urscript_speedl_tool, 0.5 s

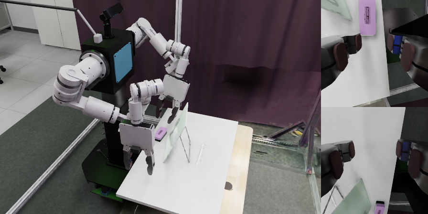R -103 1026 958, 0 100 -1, -94 1 33, 101. L 23 1046 1398, -28 95 -16, -86 -17 47, 71. Camera 1131, 0 56 83, 100 0 0

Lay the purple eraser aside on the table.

speedl(in_tool([0.000, 0.000, 0.000, 0.00, 0.00, 0.00]), a=5) # right
rq_move(0) # right
speedl(in_tool([0.053, -0.002, 0.019, 0.06, 0.02, 0.14]), a=5) # left
rq_move(78) # left
